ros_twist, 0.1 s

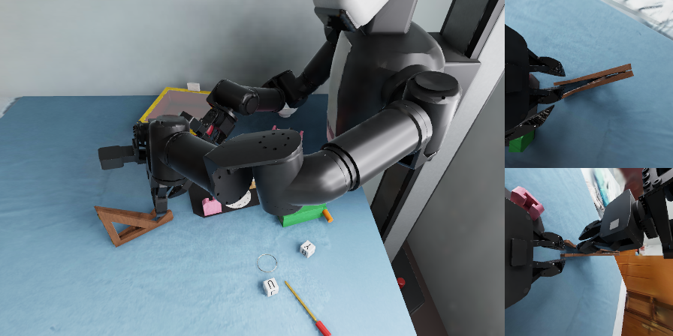R 549 91 57, 60 60 -53, 71 -71 0, 21. L 562 160 64, 21 8 -97, 38 -93 0, 24. Camera 315 703 724, -1 -73 -68, -100 1 0

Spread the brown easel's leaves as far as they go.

right_twist: {linear: {x: 0.024, y: 0.016, z: -0.055}, angular: {x: 0.00, y: 0.00, z: 0.00}}
right_gripper: {position: 0.021}
left_twist: {linear: {x: 0.007, y: -0.001, z: -0.036}, angular: {x: 0.01, y: 0.00, z: 0.28}}
left_gripper: {position: 0.022}
